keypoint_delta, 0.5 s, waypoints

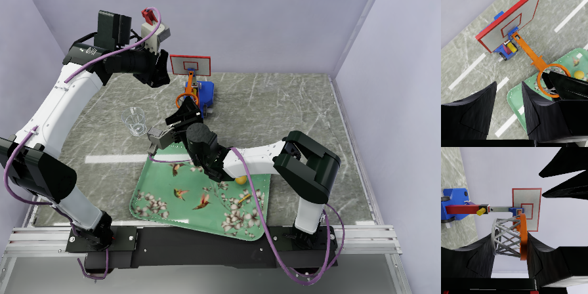R -92 627 536, -45 0 89, 0 -100 0, 41. L -160 558 587, 55 59 60, 74 0 -67, 39. Camera 878, 1 85 53, 100 -1 0

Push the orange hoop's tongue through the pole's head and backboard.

R501500507498488498498512498 L500501500503499497497499503
